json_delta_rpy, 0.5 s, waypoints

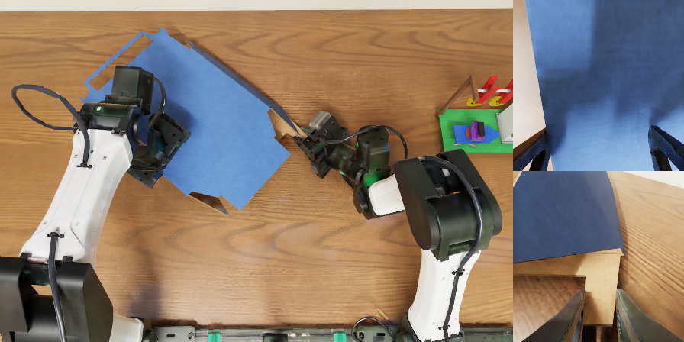R 426 -63 19, 60 71 -36, 76 -65 1, 24. L 341 200 124, 19 -15 -97, 77 -59 24, 73. Camera 53 36 883, 32 0 -95, 0 -100 0

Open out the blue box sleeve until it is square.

{"right": {"position": {"x": -2.8, "y": 3.5, "z": -0.3}, "rotation": {"roll": 0.7, "pitch": 0.4, "yaw": 1.2}, "grip": 0.14}, "left": {"position": {"x": 12.0, "y": -9.7, "z": 6.0}, "rotation": {"roll": -0.2, "pitch": 0.0, "yaw": -0.3}, "grip": 0.77}}
